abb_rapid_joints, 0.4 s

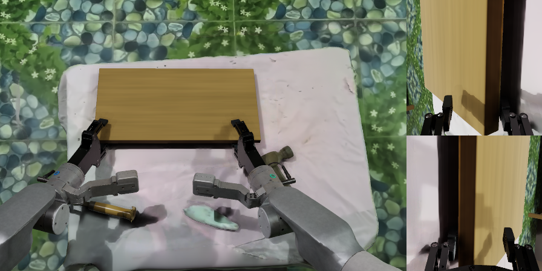R joints 14 25 -65 -65 -32 17 -9, 447 -100 35, 77 30 -57, 60 -1 80, 50. L joints -16 37 65 -66 26 6 8, 452 195 35, 74 -31 -59, -62 1 -78, 49. Camera 164 -23 1180, 24 0 -97, -1 -100 0
T_ROB_R: MoveAbsJ [14.4,25.3,-65.0,-65.3,-31.5,17.3,-9.0], vmax, fine, tool0;
T_ROB_R: g_MoveTo 49.8;
T_ROB_L: MoveAbsJ [-16.0,37.4,65.1,-65.8,26.3,6.3,7.6], vmax, fine, tool0;
T_ROB_L: g_MoveTo 49.3;

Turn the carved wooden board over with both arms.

T_ROB_R: MoveAbsJ [14.7,25.9,-64.8,-67.4,-30.3,18.4,-5.9], vmax, fine, tool0;
T_ROB_R: g_MoveTo 50.0;
T_ROB_L: MoveAbsJ [-16.0,37.9,65.1,-66.7,25.7,5.7,6.8], vmax, fine, tool0;
T_ROB_L: g_MoveTo 49.6;
